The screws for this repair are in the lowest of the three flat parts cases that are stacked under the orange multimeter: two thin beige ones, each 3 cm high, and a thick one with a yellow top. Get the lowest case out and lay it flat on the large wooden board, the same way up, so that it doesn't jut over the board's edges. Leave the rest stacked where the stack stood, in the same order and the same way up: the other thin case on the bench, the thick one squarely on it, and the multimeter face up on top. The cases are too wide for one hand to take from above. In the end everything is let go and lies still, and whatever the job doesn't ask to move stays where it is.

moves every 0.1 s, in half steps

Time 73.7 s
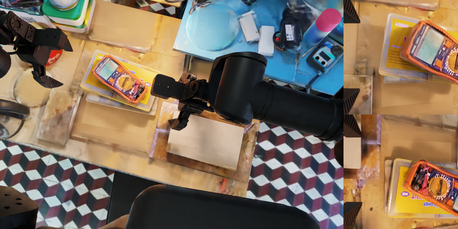C580 R500702293467594507520500598108e590621256 L416703322522597495480500402108e388623246

hold
hold
hold
hold
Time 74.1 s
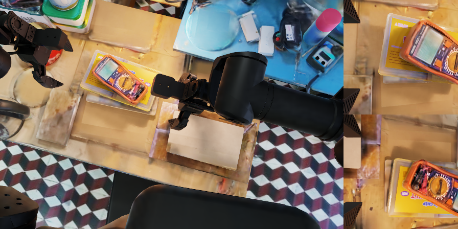C580 R500702293467594507520500598108e590621256 L416703322522597495480500402108e388623246

hold
hold
hold
hold
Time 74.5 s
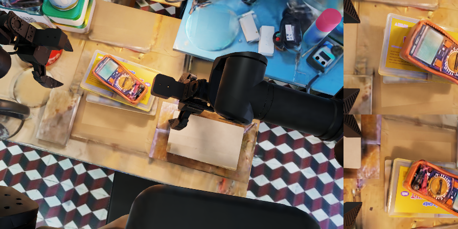C580 R500702293467594507520500598108e590621256 L416703322522597495480500402108e388623246

done
